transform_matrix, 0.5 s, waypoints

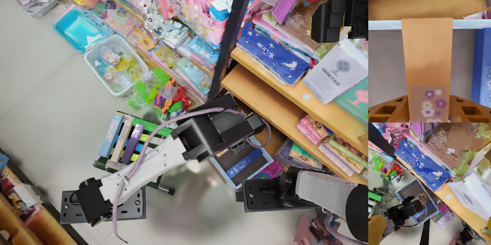R 273 -279 308, 45 -2 -89, -2 -100 1, 94. L 205 -171 -249, 16 -23 -96, -84 -55 -1, 33. Camera -2 27 704, 28 -2 -96, -6 -100 0
right matrix: 0.891 -0.024 0.453 0.273 -0.018 -1.000 -0.019 -0.279 0.454 0.009 -0.891 0.308; gripper: 0.094
left matrix: 0.522 -0.837 0.161 0.205 -0.805 -0.546 -0.229 -0.171 0.280 -0.010 -0.960 -0.249; gripper: 0.033

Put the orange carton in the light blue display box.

right matrix: 0.891 -0.024 0.454 0.273 -0.017 -1.000 -0.019 -0.279 0.454 0.009 -0.891 0.308
left matrix: 0.515 -0.842 0.160 0.201 -0.809 -0.539 -0.234 -0.170 0.284 -0.009 -0.959 -0.263; gripper: 0.028
